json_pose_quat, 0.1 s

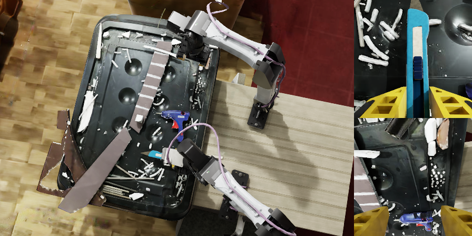R 325 -230 129, -1 19 -98, -100 0 1, 55. L 266 129 53, 54 9 -84, 14 -99 -2, 23. Camera 264 114 1259, 4 -11 -99, -95 -32 0
{"right": {"position": [0.325, -0.230, 0.129], "rotation": [0.065, -0.705, 0.703, 0.071], "gripper": 0.055}, "left": {"position": [0.266, 0.129, 0.053], "rotation": [0.028, -0.956, -0.067, -0.285], "gripper": 0.023}}

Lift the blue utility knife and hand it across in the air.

{"right": {"gripper": 0.056}, "left": {"position": [0.267, 0.126, 0.056], "rotation": [0.024, -0.956, -0.065, -0.284], "gripper": 0.012}}
